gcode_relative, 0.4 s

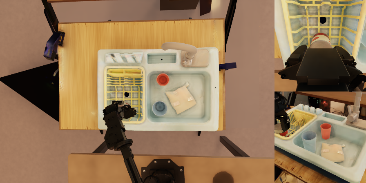R 265 119 101, 0 0 -100, -4 -100 0, 51. Camera 346 -15 913, -2 10 -99, -4 -99 -10

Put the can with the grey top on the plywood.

G91 G1 X0.0 Y-0.8 Z-1.2 A0.3 B-1.0 C0.1 S9.5
